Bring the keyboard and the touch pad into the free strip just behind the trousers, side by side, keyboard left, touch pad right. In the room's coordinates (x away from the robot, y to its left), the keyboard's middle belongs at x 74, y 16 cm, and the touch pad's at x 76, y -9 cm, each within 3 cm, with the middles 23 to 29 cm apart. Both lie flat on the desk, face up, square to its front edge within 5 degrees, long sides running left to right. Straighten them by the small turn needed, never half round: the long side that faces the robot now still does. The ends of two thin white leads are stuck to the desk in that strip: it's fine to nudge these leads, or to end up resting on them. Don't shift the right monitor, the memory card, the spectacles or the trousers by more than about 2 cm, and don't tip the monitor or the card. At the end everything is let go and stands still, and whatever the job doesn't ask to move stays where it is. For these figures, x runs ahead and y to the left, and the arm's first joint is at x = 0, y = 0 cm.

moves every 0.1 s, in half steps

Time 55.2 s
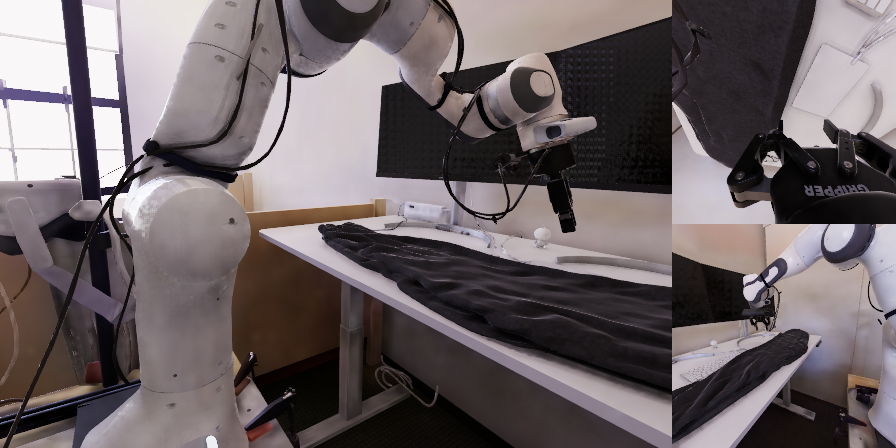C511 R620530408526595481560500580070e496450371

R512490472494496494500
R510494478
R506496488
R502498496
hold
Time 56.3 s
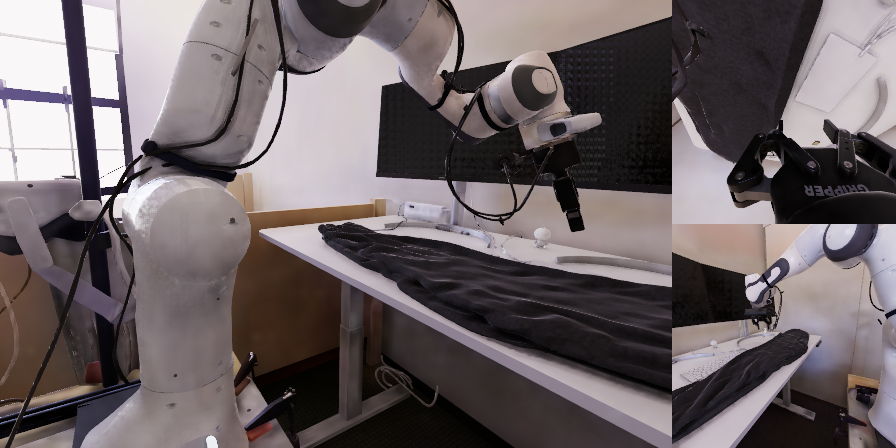C511 R621529405528594480558500581070e495449370

hold
hold
hold
hold
hold
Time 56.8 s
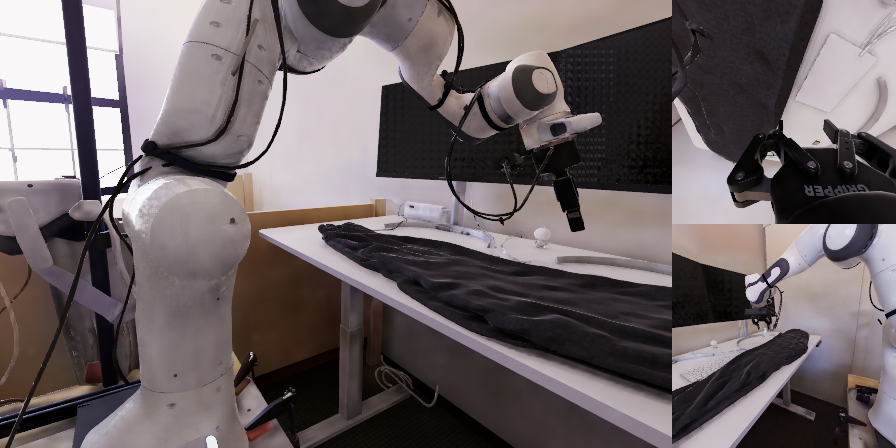C511 R621529405528594480558500581070e495449370

hold
hold
hold
hold
hold
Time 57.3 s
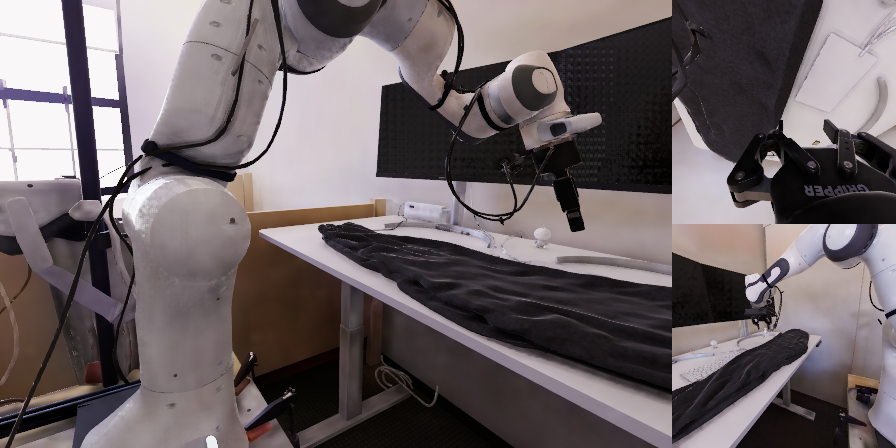C511 R621529405528594480558500581070e495449370

done
